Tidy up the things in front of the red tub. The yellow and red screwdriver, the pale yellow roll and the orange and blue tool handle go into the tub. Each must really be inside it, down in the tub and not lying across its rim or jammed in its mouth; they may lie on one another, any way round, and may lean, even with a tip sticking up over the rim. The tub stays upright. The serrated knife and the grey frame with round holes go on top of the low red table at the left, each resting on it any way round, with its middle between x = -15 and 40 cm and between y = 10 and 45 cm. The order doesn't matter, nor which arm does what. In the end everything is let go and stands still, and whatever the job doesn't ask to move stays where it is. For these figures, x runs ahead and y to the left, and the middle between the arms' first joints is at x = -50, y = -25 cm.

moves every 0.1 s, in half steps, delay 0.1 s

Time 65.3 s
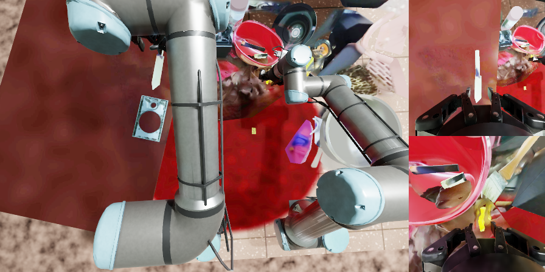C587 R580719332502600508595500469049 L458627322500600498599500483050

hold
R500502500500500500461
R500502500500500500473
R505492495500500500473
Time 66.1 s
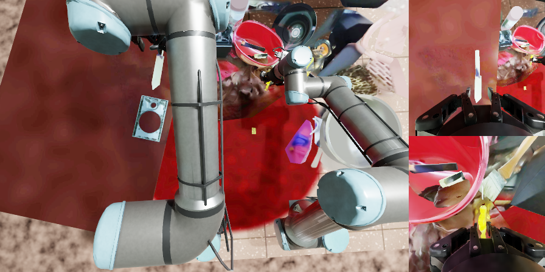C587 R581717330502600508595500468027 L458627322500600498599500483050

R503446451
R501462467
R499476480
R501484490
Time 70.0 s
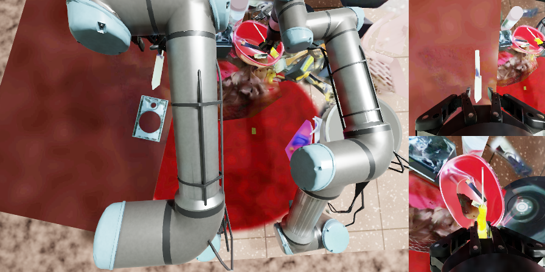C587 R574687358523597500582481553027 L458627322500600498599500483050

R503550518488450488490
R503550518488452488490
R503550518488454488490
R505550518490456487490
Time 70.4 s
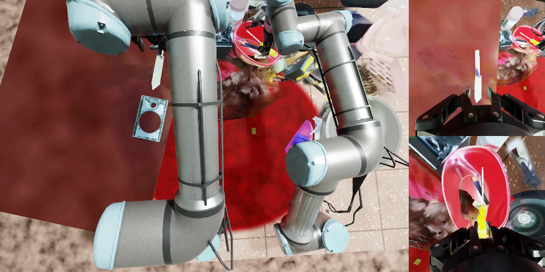C587 R574693360528596501566480572027 L458627322500600498599500483050

R504550516490458489490
R506550515490462489490
R506552513490464489490
R506552513493470491490
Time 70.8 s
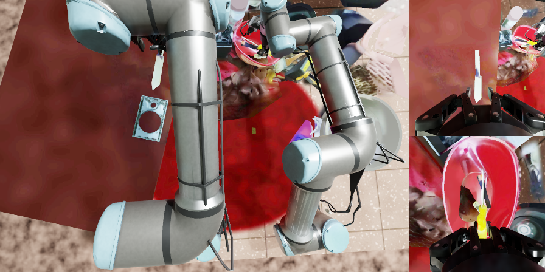C587 R575698362533595502552480583027 L458627322500600498599500483050

R506552513495476493490
R506546511495484497490
R505538507498490498490
R505528503498494498516
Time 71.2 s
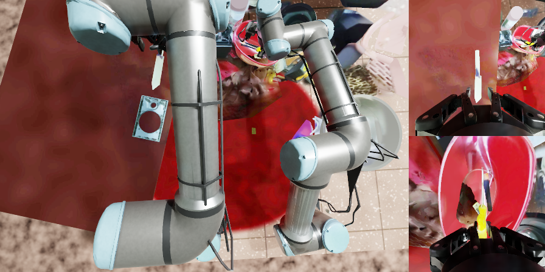C587 R575703363535594504544481588027 L458627322500600498599500483050

R504520501498498498516
R504512501500500498516
R502506500500500500516
R498480500500500500515
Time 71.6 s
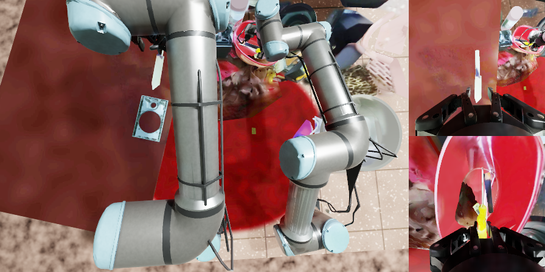C587 R575705364535594504543481588035 L458627322500600498599500483050

R494456499
R490418499
R486382498
R488358498
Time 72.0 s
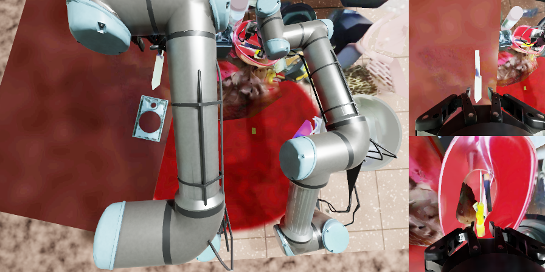C587 R575699364535594503542481589043 L458627322500600498599500483050

R492342497
R495344497
R499352496
R501386496
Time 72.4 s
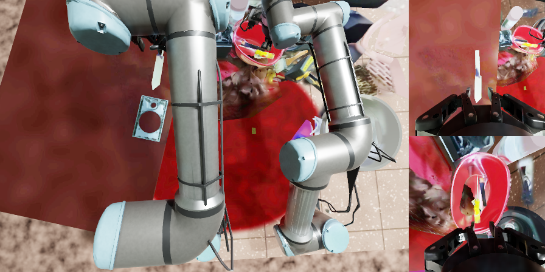C587 R574680364535594504542481588043 L458627322500600498599500483050

R502422498
R502458498
R502478500
R502492500
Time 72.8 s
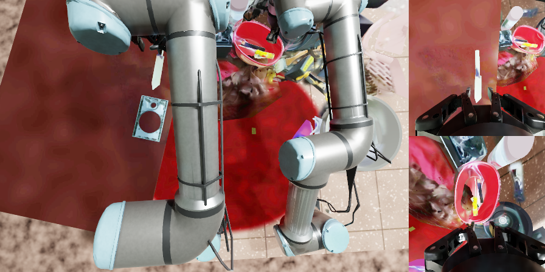C587 R574671363535594504542480588043 L458627322500600498599500483050

hold
hold
R502504500
R502506500
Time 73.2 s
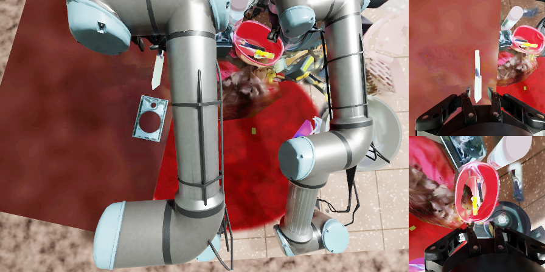C587 R574670363535594504543481588043 L458627322500600498599500483050

R502504500
R500504500
hold
hold
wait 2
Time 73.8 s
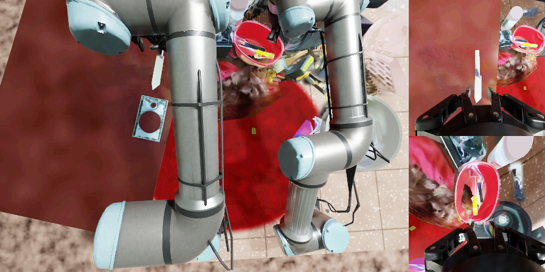C587 R574671363535594503543481588043 L458627322500600498599500483050

hold
hold
hold
hold
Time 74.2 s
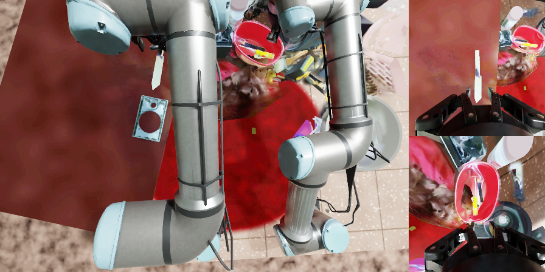C587 R574671363535594503543481588043 L458627322500600498599500483050

hold
hold
hold
hold
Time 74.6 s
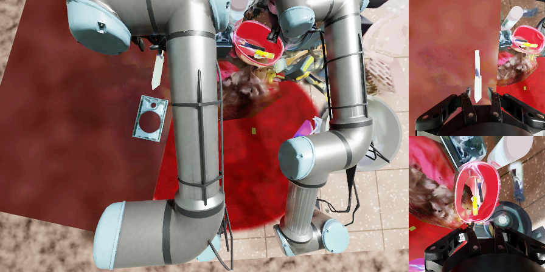C587 R574670363535594503543481588043 L458627322500600498599500483050

hold
hold
hold
hold
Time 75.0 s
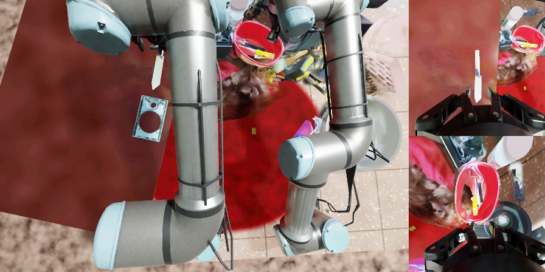C587 R574670363535594504543481588043 L458627322500600498599500483050

done
